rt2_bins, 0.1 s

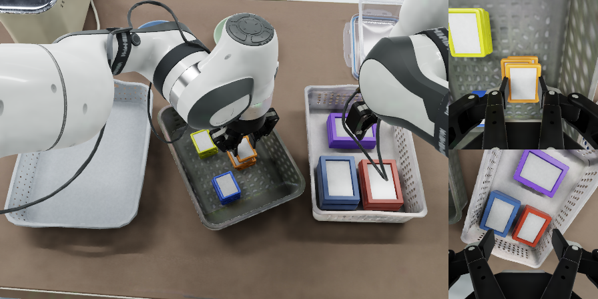R 453 -238 170, 0 -1 -100, 47 -88 0, 77. L 462 0 51, 1 0 -100, 46 -89 0, 38. Camera 11 -2 858, 48 4 -88, 8 -100 -1

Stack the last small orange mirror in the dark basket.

0 128 128 128 128 128 128 31 128 128 128 128 128 128 192
